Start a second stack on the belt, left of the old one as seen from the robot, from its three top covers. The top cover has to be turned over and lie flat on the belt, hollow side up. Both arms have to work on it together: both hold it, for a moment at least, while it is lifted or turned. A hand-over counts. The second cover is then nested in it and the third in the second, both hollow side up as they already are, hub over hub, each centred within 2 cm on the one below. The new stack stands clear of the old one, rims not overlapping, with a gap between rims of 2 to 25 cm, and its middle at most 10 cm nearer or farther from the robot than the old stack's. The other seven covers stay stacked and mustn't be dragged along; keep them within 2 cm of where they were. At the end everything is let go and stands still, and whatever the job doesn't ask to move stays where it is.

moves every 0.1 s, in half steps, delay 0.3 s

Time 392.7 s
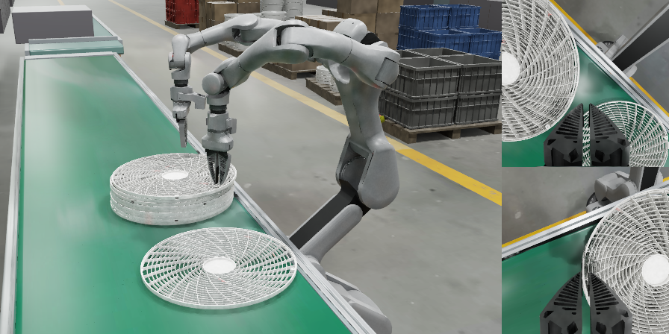C520 R432680807500600500496500400015e500575825 L472679702499600500586501449013e530546659

L487504516500522500500
L493504511500514500500
L495502510500512500500
L492502509500512500500e498498520
L491502511501514502500e498498523
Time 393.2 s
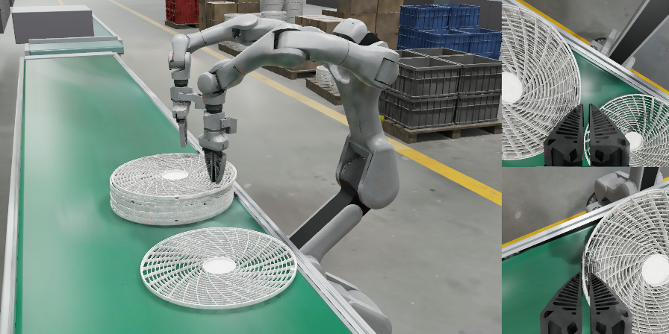C520 R432680807500600500496500400015e500575825 L470680706499600500577501436013e528549662

L488498513501514502500
L489498512500514500500
L492502506500510500500
L497502505
L498500504
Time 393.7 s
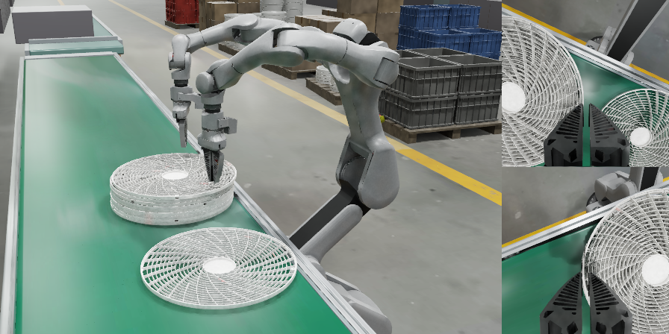C520 R432680807500600500496500400015e500575825 L468680708499600500569501427013e528549665

hold
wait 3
R521510500500510500500 L507518515500494500500
R544520499500522500500 L516534528500486500500
R549518493498528501500 L518540527500488500500
R545516488497528503500 L511536517
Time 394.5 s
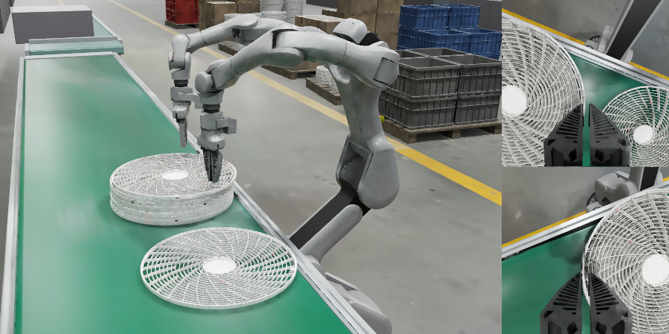C520 R434681808500600501494501400015e502575827 L468681709499600500568501427013e527551667

R527520488496518501500 L508534506
R512524490496510501500 L506532500
R508528494 L500518497
R507530496 L499508496
R504518499500500500485e496492498 L497504497500498500487
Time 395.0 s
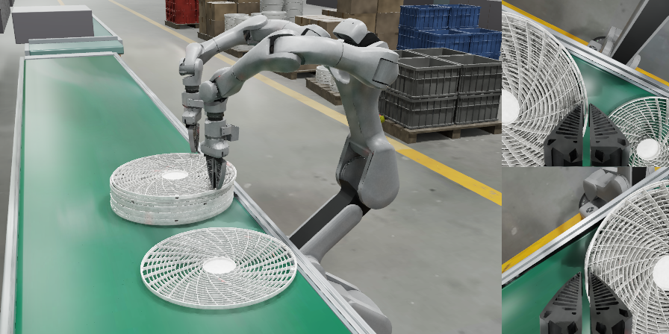C520 R443687807499600500476500403015e511577835 L470690713499600500572501430013e526554669

R503508500500500500485e497490497 L497502497500498500487
R494494500501498502495 L499500496500498500495
R497498500500500500495 L499500496500498500495
R498500501500500500495 L499500496500498500495
hold
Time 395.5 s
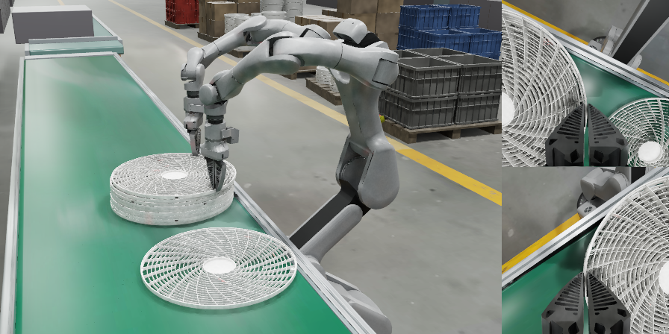C520 R444691806500600500475499403006e512577836 L470691713499600500572501431006e525555669

hold
R501494502 L499494498
R501488502 L499488498
R501474502 L499474498
R501464502 L500464497
R501452502 L499450496
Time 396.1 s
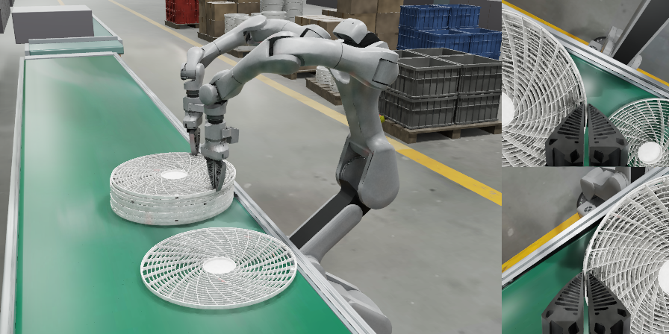C520 R443690806499600500475499403006e512576836 L470690713499600501573501431006e526554669

R501444502 L499442496
R498464501 L497462497
R498486501 L497486497e504488507
R503498503 Le502494509
R504500505
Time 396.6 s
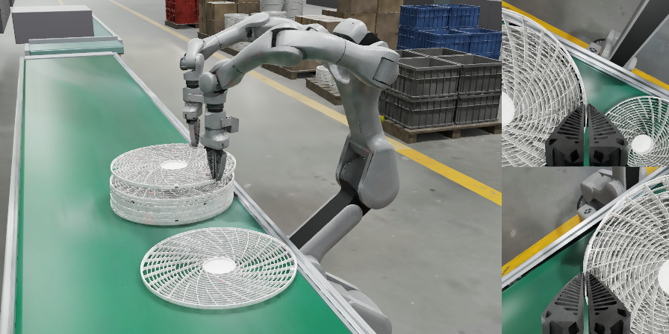C520 R443679806499600499475499403006e513575836 L470680713499600501573501431006e528549668

R504500505
R503500503
hold
R503500503
R503500503
R503500503
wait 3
R505500496 L502500493
R507500489 L504500486
R512500471 L510500468
R516500457 L515498453
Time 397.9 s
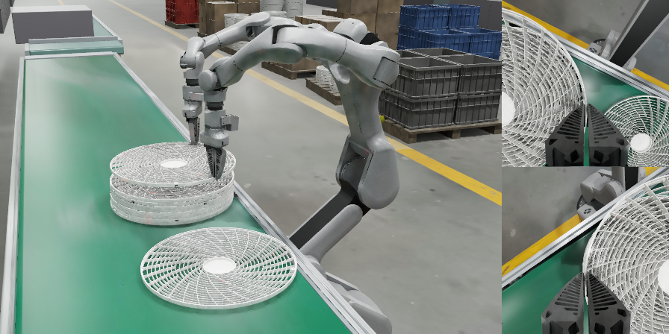C520 R444679806499600500475499403006e513574837 L471679713499600501573501431006e529547667

R522498445 L518498440
R524498438 L520498434
R524498435e493480495 L523496431
R524498435e489476491 L523496431
R519494436 L520496431
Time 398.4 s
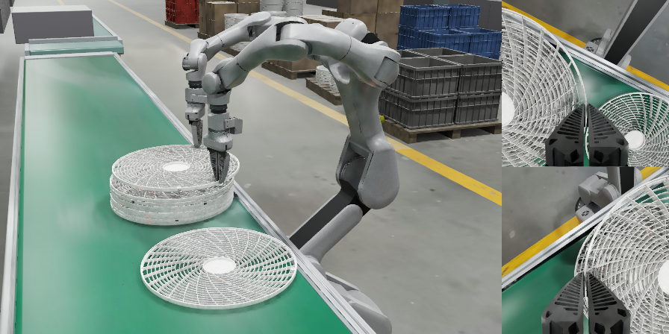C520 R448679794500600499475499403006e513573837 L475680702499600501573501431006e531544660

R522498437 L523496431
R524498435 L524496432
R526502438 L524496432
R526502438 L524496432e530496443
R526502438 L524496432e532500442
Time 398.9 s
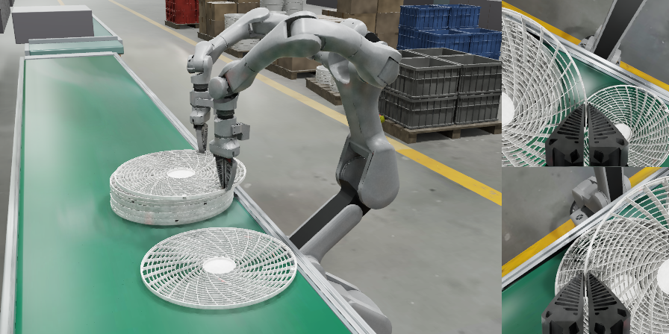C520 R454679777499600499475499403006e510569834 L481680684499600501573501431006e537540648

R526504438 L527500433
R528504437 L526498431
R526504438 L524496432
R528504440 L524496432
R528504440 L524498432
